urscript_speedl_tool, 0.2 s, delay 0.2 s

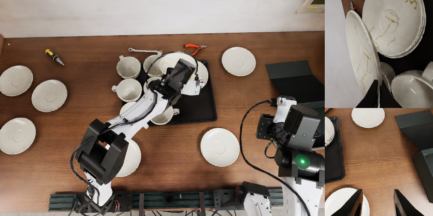R 325 679 216, 14 74 65, 99 -4 -16, 36. L 42 770 413, 12 74 66, -11 67 -73, 3. Camera 920, -1 94 35, 100 1 0

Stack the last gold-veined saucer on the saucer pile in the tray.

speedl(in_tool([0.000, 0.000, 0.000, 0.00, 0.00, 0.00]), a=5) # right
rq_move(159) # right
speedl(in_tool([0.053, 0.079, 0.073, 0.00, -0.03, -0.02]), a=5) # left
rq_move(255) # left
